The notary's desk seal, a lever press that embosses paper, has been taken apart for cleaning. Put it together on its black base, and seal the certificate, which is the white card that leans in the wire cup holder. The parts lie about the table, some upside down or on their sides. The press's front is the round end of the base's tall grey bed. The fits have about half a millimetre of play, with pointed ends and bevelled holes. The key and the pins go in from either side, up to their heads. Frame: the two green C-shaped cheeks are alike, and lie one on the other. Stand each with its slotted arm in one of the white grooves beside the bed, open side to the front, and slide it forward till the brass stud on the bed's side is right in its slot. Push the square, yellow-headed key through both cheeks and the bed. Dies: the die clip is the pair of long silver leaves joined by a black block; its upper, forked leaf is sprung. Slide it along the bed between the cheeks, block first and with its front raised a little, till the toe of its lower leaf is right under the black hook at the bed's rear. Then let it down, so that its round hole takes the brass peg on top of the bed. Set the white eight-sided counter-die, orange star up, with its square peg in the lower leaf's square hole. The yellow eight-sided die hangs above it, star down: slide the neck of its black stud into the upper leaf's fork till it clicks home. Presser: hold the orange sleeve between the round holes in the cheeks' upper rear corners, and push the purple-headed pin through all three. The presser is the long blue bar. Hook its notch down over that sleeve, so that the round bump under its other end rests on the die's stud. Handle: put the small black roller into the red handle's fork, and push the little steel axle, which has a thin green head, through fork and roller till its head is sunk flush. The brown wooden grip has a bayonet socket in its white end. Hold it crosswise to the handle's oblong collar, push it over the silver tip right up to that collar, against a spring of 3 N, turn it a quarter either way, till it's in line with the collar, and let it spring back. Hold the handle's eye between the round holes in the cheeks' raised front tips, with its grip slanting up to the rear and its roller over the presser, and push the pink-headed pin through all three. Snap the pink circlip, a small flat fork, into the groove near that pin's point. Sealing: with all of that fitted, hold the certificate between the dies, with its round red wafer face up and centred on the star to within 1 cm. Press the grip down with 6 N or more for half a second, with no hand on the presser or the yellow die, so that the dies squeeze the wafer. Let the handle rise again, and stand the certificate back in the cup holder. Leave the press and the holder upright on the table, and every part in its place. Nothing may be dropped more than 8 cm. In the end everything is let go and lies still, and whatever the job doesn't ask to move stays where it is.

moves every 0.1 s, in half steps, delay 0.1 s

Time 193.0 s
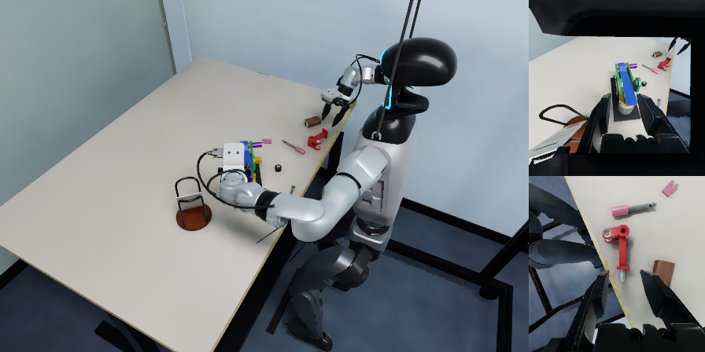C546 R558694500458584467439501579044e608641487 L483669418496542591600501504039e521637352

R507522503503502495500
R507516503
R507510503
R505506503
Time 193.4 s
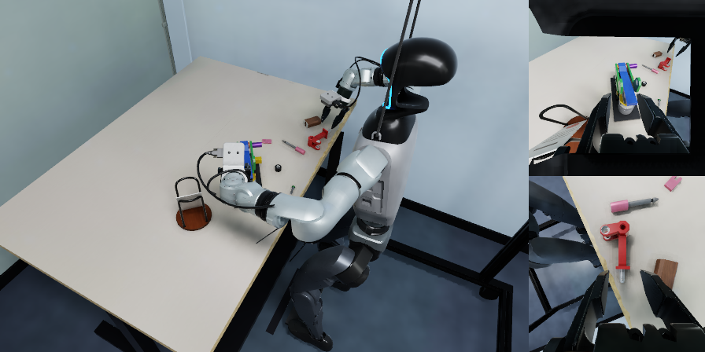C546 R558696500458585468439501580044e608642487 L483669418496542591600501504039e521637352

R505506503
R505506503
R505506503
R504504502
R504502502
hold
R498518499
